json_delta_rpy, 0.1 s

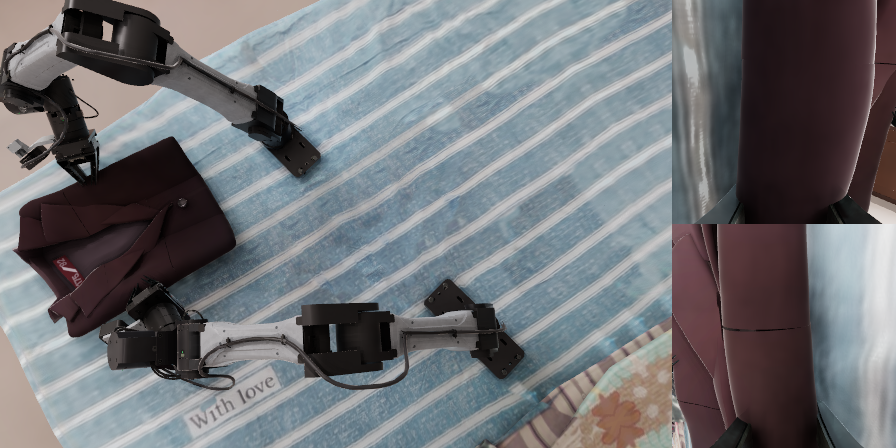R 326 -428 252, 45 69 -57, -17 -56 -81, 27. L 379 -206 249, -6 -81 -58, -9 -57 82, 28. Camera 188 94 1245, -14 -14 -98, -71 70 0

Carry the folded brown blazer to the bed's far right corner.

{"right": {"position": {"x": 0.1, "y": -0.7, "z": -2.8}, "grip": 0.00}, "left": {"position": {"x": 0.0, "y": -0.6, "z": -3.2}, "rotation": {"roll": -0.1, "pitch": 0.1, "yaw": -0.1}, "grip": 0.00}}
